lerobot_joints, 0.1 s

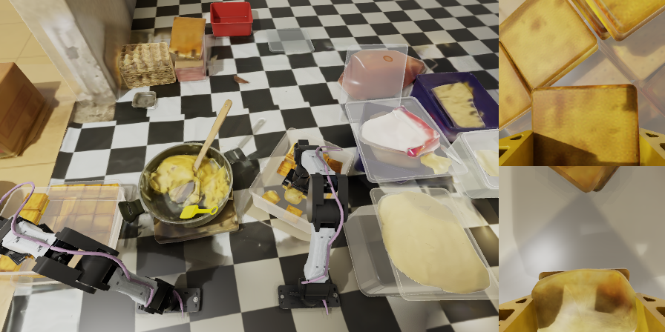R joints -2 122 90 -62 -2 30, 384 -234 26, -6 4 -100, -53 -85 0, 60. L joints 69 104 82 -40 -1 19, 158 645 130, 16 44 -88, 79 -60 -16, 60. Camera -108 -17 967, 55 -3 -83, -3 -100 1
{"right_j1.pos": -1.6, "right_j2.pos": 122.1, "right_j3.pos": 90.4, "right_j4.pos": -62.0, "right_j5.pos": -2.3, "right_j6.pos": 30.4, "right_grip.pos": 63, "left_j1.pos": 68.9, "left_j2.pos": 103.6, "left_j3.pos": 81.8, "left_j4.pos": -40.1, "left_j5.pos": -0.6, "left_j6.pos": 18.6, "left_grip.pos": 64}

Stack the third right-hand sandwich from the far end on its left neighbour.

{"right_j1.pos": -1.6, "right_j2.pos": 122.0, "right_j3.pos": 90.4, "right_j4.pos": -62.0, "right_j5.pos": -2.3, "right_j6.pos": 30.4, "right_grip.pos": 60, "left_j1.pos": 73.0, "left_j2.pos": 103.0, "left_j3.pos": 84.0, "left_j4.pos": -41.4, "left_j5.pos": 13.2, "left_j6.pos": 42.8, "left_grip.pos": 62}
